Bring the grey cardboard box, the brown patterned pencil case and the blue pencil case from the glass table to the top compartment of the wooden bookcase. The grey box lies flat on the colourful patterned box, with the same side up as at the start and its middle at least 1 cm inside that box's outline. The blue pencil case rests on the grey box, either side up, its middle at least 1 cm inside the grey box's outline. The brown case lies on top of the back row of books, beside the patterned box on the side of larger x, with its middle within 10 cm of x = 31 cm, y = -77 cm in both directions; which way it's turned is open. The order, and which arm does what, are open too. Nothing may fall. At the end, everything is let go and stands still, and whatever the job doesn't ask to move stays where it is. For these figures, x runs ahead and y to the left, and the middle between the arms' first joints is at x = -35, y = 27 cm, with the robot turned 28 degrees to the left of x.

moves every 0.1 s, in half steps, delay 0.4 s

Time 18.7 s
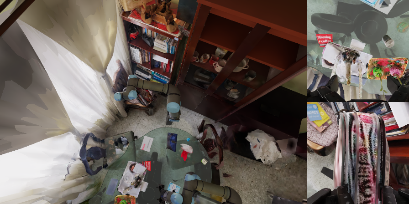C571 R459909412550577539564437544047 L503914184456590498503499400088

R490434608514458488490
R487432612517462489490
R485430613519462488490
R484428614521466489490
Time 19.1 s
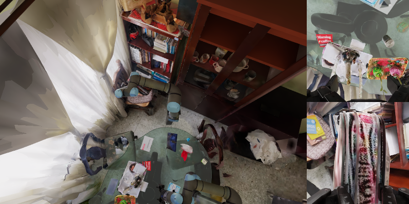C571 R457897430542571557547430554047 L503914184456590498503499400088

R482428615523468488490
R482428615526472489490
R479428614526476489490
R478428612529480490490
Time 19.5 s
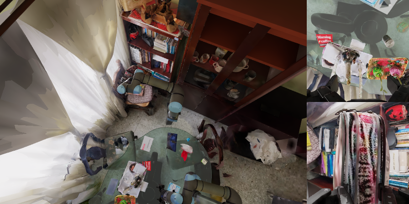C571 R454885450531562572528421555046 L503914184456590498503499400088

R478428612529482492490
R476430611531484491490
R474430612532488493490
R473432610534492492490
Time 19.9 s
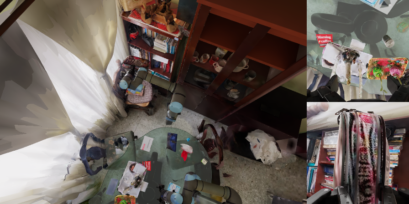C571 R450873471521548585513412546046 L503914184456590498503499400088

R472432608535494494490
R476442590530494494490
R480452575525494496490
R489474539513496498490
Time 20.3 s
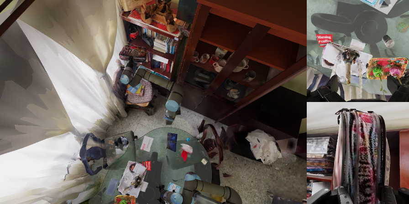C571 R446860491514529595505404529046 L503914184456590498503499400088

R494488519
hold
hold
hold
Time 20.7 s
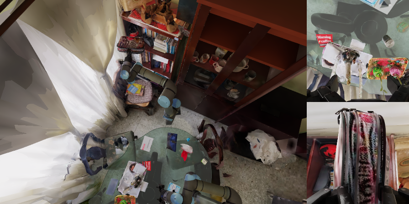C571 R442850507511511599501401511046 L503914184456590498503499400088

hold
hold
hold
hold
hold
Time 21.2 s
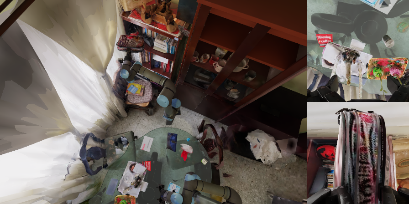C571 R441850508511511599501401511046 L503914184456590498503499400088

L498500501
L496502504497504499500
L490506512496510497500
L485510519494518496500
L479514524492524497500
L475518531489530496500
L472522537487534496500
L468528543486538494500
L465530549484544495500
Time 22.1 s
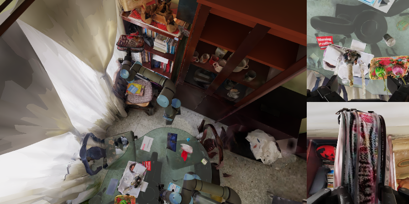C571 R441850508511510599501401510046 L502915186457590499496497400088

L463534555484548495500
L464538561483552493500
L464542566483556493500
L464546570481560494500
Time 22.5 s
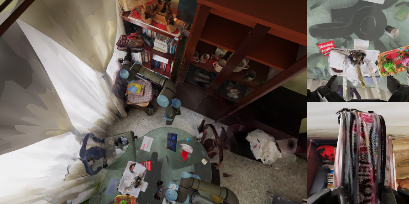C571 R441850508510510599501401510046 L496919192459591500474489404088

L464546574481564494500
L466554578478566493500
L468558583478568493500
L470558587479570495500
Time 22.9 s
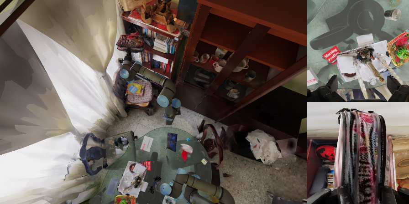C571 R441850508510510599501401510046 L490926203464593503444481419088

L475562589481572494500
L480566589481574494500
L484568593481576494500
L489570593481578494500
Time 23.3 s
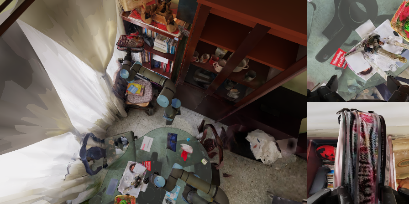C571 R441850508511510599501401510046 L484935217469595505416475452088

L493572593483578493500
L497572591484578495500
L501574591486576494500
L506574591487576496500
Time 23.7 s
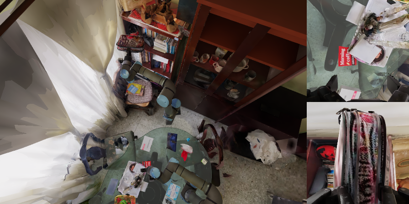C571 R441850508511510599501401510046 L480947233476597506403476498088

L511576588486574494500
L514574585487574496500
L520576579488572495500
L521572577490570494500
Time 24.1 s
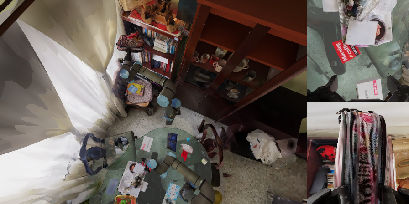C571 R441850508511510599501401510046 L480960250482598507413481546088

L525572572490568494500
L527570567490566494500
L528566564493562495500
L529564557493558495500
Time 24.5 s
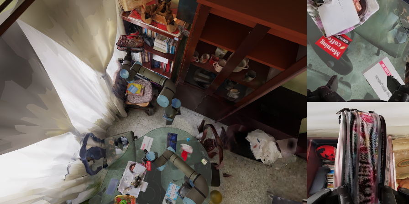C571 R441850508511510599501401510046 L483973265488599506442489581088

L529560553494554496500
L528554546496550496500
L527552540496546496500
L526546534496540496500
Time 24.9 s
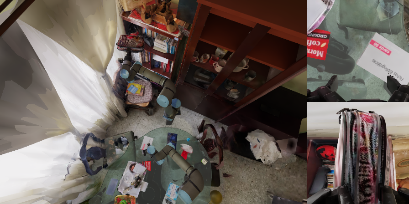C571 R441850508511510599501401510046 L487985277494600504479495598088

L523540531496536496500
L520534526496530497500
L515526521498524496500
L513518516499516498500
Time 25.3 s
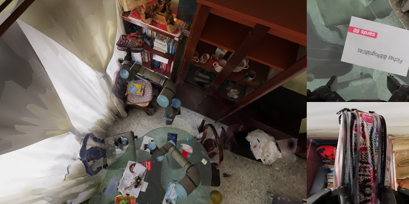C571 R441850508511510599501401510046 L492995285497600502509498600088

L508512507499510498500
L504506504
hold
hold
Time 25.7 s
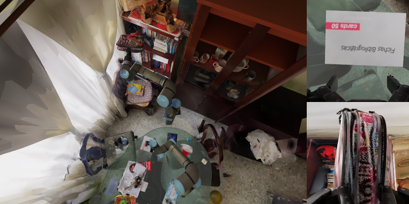C571 R441850508511510599501401510046 L496999289500600500527500596088

hold
hold
hold
hold
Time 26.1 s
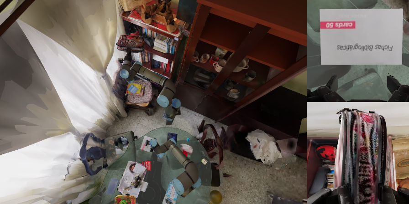C571 R441850508511510599501401510046 L496999290500600500530500595088

hold
R505502509500502500490 L500508500
R510506520502504499490 L498516501
R517508529503506501490 L498524501
R514506522 L500518500
R512508523502504499490 L499518498
R510510524502504499490 L499518498500498500500
R514512531 L498522501
R512506523501504502490 L499516498
R512508523500504500490 L499518498
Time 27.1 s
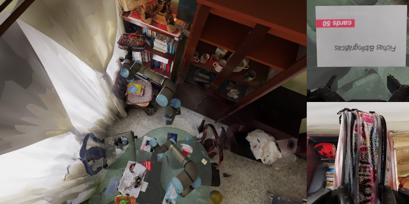C571 R444850512513509599502400509046 L496999290500600500530500595088

R513508525502506499490 L499520498
R517508529502506499490 L497524499
R512506523 L497516499
R512506523503504501490 L496514500500498500500
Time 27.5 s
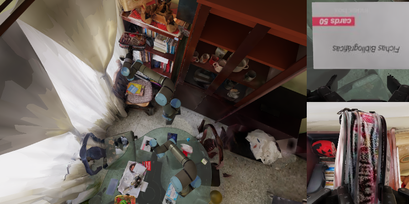C571 R445852516515508598502400508046 L496999290500600500530500596088

R511508526 L492514502
R515510530503506501490 L487520502
R512506523 L490514503
R512508523 L484506504
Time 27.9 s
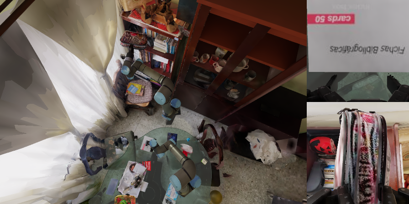C571 R448853520518507598502400507046 L496999290500600500530500596088

R513506525502504499490 L478498505500502500500
R515508530 L471498506
R512508523502504499490 L479500504500504500500
R514506522501504502490 L480500501500508500500
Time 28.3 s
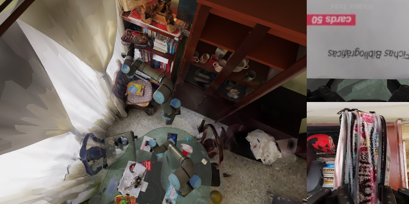C571 R450855525521506598503400506046 L495999290500600500529500596088

R513510525503506501490 L479500497500514500500
R515510530503506501490 L474498497500518500500
R512506523 L479498499500514500500
R512506523500504500490 L479498499500514500500
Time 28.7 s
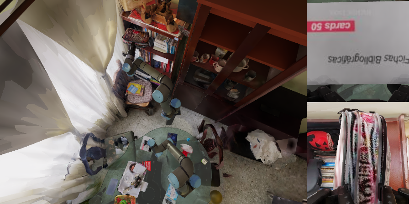C571 R452856529523505597503400505046 L491999291500600500531500595088

R513506525502504499490 L478500500500514500500
R515508530503506501490 L472500498500518500500
R512506523 L479498499500514500500
R512506523503504501490 L479498499500514500500
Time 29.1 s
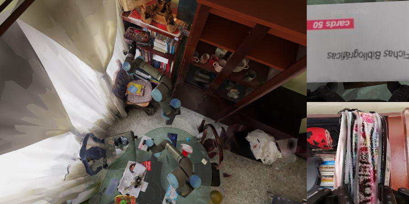C571 R454857533526504597503400503046 L487999291500600500540500592088

R513506525 L479498502500516500500
R515506530504506498490 L472500503500518500500
R512504523 L479500502500514500500
R512504523504506500490 L480500501500514500500
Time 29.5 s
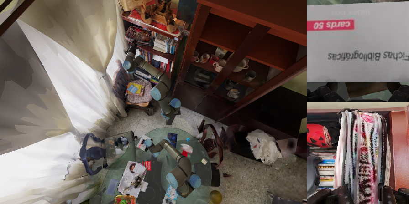C571 R456858538528503596504400502046 L484999291500600500549500587088

R513504525506504499490 L479498502500516500500
R516504532508506498490 L473498505500518500500
R514502524506504499490 L479498504500514500500
R513502525506504499490 L480500505500514500500
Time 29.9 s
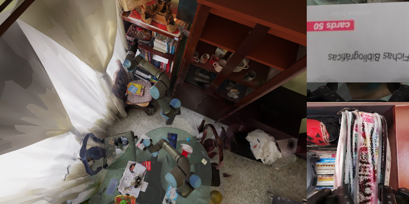C571 R459859542531501595503400500046 L480999292500600500557500582088

R513502525506504499490 L480500505500516500500
R515502530508506498490 L474500506500518500500
R512500523506504499490 L479498504500514500500
R512500523508504498490 L482498505500512500500
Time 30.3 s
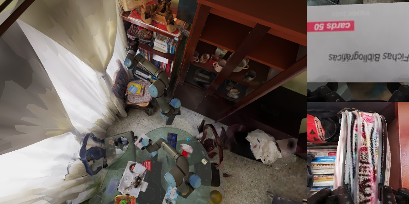C571 R461860546534497594503400496046 L476999292500600500565500576088

R513500525508506498490 L483498506500512500500
R516500532511506499490 L480500505500514500500
R513500525508506498490 L484500504500510500500
R513496525508504498490 L492500502
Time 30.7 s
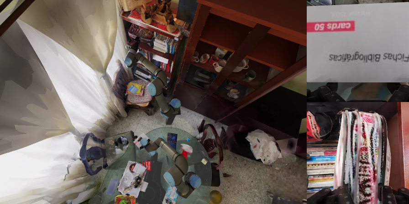C571 R463860551536492593502400491046 L473999293500600500572500569088

R510492524510504497490
R515490530512504496490
R511494521508502498490
R511492521507502496490 L500488496
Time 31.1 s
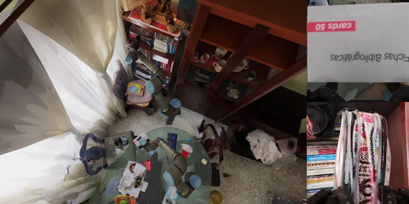C571 R465860555539487591501401486046 L470999294500600500577500564088

R511488521508502498490 L503476492
R514482527512504496490 L506466490
R511486521508502498490 L506472490
R511488521505502497490 L507474492
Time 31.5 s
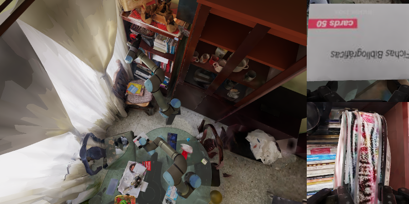C571 R467858559541481589499402480046 L470999294500600500577500564088

R512488523505502497490 L506472490
R514486527507502496490 L508466489
R509490522505500497490 L506472490
R510490524 L511474490500502500500
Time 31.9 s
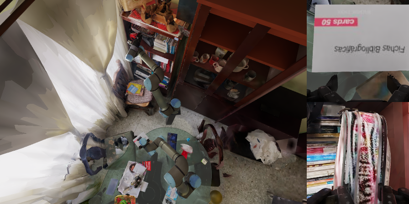C571 R469856563542476587497403475046 L471999293501600500577500564088

R511490526504500498490 L517476489500506500500
R515488530 L523474488500508500500
R512492523 L518480491500506500500
R512494523 L521488492500508500495
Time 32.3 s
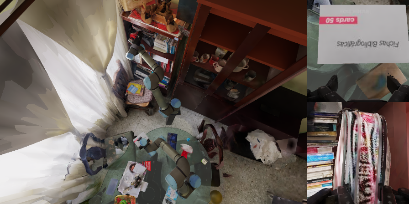C571 R471854567542472586495404471046 L472999292501600500577500564088

R510494524 L525494492500510500495
R513494529 L534494492501514502495
R512494523 L528494493501512502500
R513496525 L528496493501514502500
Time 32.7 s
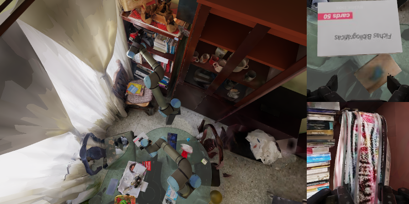C571 R474852571542471586495405470046 L476999290501600500579500561088

R513496525 L528498493500514500500
R513496529 L532498493500514500500
R511496526 L529498494500512500500
R511496526496500502490 L530498494500512500492
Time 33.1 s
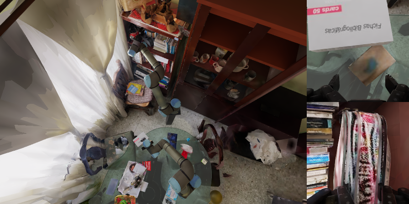C571 R476851575542471586495405470046 L481999288500600500584500555083

R514496527 L530498494501514502492
R514498529 L532498493501516502492
R514494524498500501490 L528498493501514502500
R513498525495500503490 L528498493500514500500
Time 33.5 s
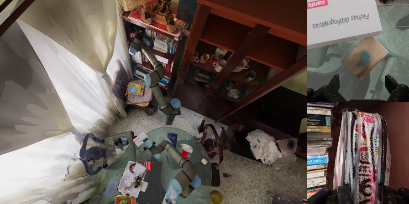C571 R478850580542471586495405470046 L486999287501600499588500548083

R513494525491500505490 L529498492500512500500
R515490526491500505490 L532498493500514500500
R514488520493500504490 L530498494500512500500
R514488520491500505490 L529498494502514499493
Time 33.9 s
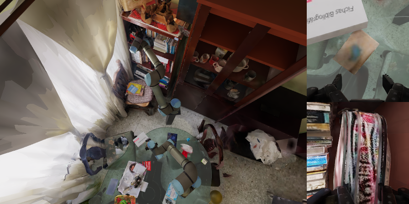C571 R480850584543473586496404472046 L492999285500600499592500540075

R514488520489500505490 L530498494503514501493
R516484523488500506490 L532498493503514501493
R515486521489500505490 L530498494501512502500
R515488521490500507490 L528498493500514500500
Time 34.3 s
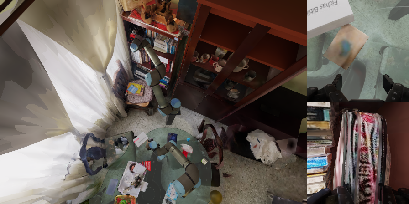C571 R482849589543479588498403478046 L497999284500600499595500532075

R515490521492500506490 L529498492500514500500
R516490523492500506490 L532500493500516500500
R515490521493500504490 L529500494500512500500
R512496519495500503490 L529500494500514500492
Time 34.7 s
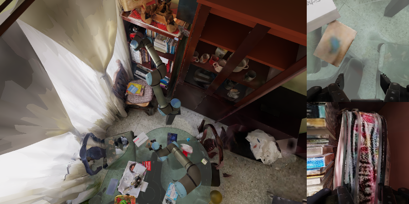C571 R484848593544487589501401485046 L502999283500600500597500524068

R513498516496500502490 L529498492501512502492
R511502517497500504490 L534498492501514502492
R509506518496500504490 L528498493501512502500
R505508511 L528498493500514500500
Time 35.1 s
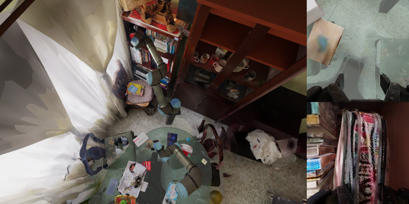C571 R486847597544493589504401490046 L507999281501600499599500516068

R504512507 L529500492500514500500
R504514504 L532500493502516499500
R503514505 L529500494502514499500
R503514505500500500514 L529498494502514499495
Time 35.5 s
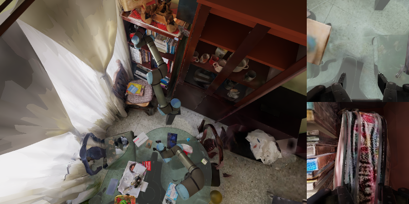C571 R488848600544496589507401492046 L513999280500600499600500508060

R503512505 L530498494500512500495
R503512505 L534500492500514500495
R500510504 L530500494501512502500
R499506503 L529500492501514502500
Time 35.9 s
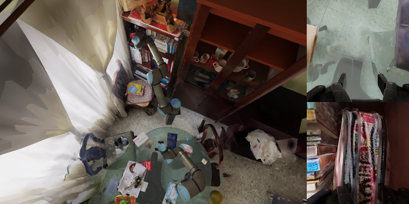C571 R488848600544496590508401492046 L518999278501600500600499499060

R499506503 L529498492501514502500
R499506503 L532498493500516500500
R501506502 L529498494500512500500
R501506502498500501520 L528500493500512500500
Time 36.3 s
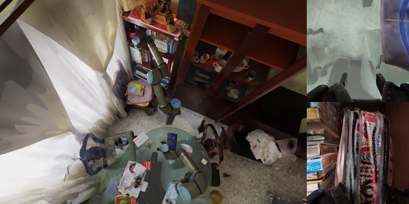C571 R488850600544496590507401492060 L524999277500600500600500491054

R501506502498500501520 L529500492500512500500
R501502502500500500519 L533500490500516500500
R502500499500500500507 L529500494502514499500
R499500494 L529500492502514499500
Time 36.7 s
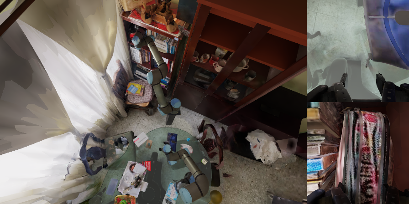C571 R488850601544496590508401492060 L529999276500600499598500482054

R495506489496500497500 L530500494502512499500
R493504481 L534500492500514500500
R493502481496500496500 L530500494500514500500
R492506479 L529500492500514500500
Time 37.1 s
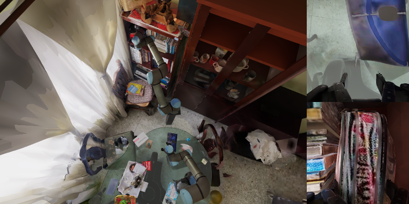C571 R488851601544496590508401492080 L534999274500600499597500474055

R491510478496500496500 L529500492500514500500
R489514474497500495500 L531500491500514500500
R494508483 L523500493500510500500
R492510484 L512500496
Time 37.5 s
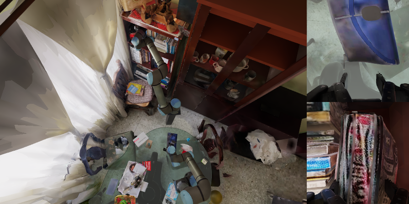C571 R487852598544498590506400494080 L540999273501600500594499466055

R493514481500500496500
R489520474
R493512481
R492508479499498498500
